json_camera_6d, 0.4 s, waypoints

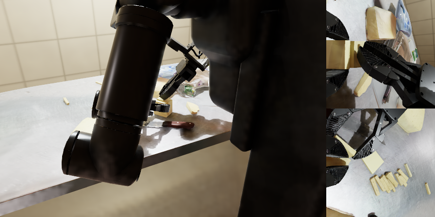R 1 -53 1012, -64 70 31, -9 -47 88, 14. L -12 -11 994, 46 0 89, 86 23 -44, 53. Camera 504, 0 -88 -47
{"right": {"position": [0.001, -0.053, 1.012], "rotation": [-0.759, -0.538, -0.365, -0.087, -0.472, 0.877], "gripper": 0.014}, "left": {"position": [-0.012, -0.011, 0.994], "rotation": [0.209, -0.972, -0.105, 0.865, 0.234, -0.444], "gripper": 0.053}}

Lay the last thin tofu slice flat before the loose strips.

{"right": {"position": [0.001, -0.053, 1.012], "rotation": [-0.759, -0.539, -0.366, -0.088, -0.472, 0.877], "gripper": 0.014}, "left": {"position": [-0.019, -0.014, 0.982], "rotation": [0.210, -0.972, -0.103, 0.864, 0.234, -0.445], "gripper": 0.051}}
